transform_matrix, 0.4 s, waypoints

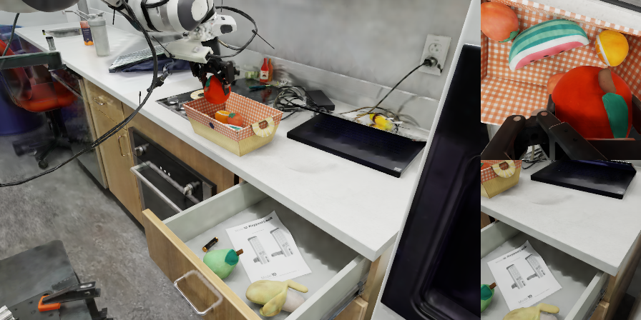R 709 394 348, 24 8 -97, -33 94 -1, 71. Camera 179 -447 695, 51 69 -51, 81 -59 0
matrix: -0.912 -0.331 0.243 0.709 -0.322 0.943 0.080 0.394 -0.256 -0.006 -0.967 0.348; gripper: 0.071

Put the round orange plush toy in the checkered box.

matrix: -0.910 -0.335 0.245 0.716 -0.326 0.942 0.079 0.394 -0.257 -0.008 -0.966 0.325; gripper: 0.030
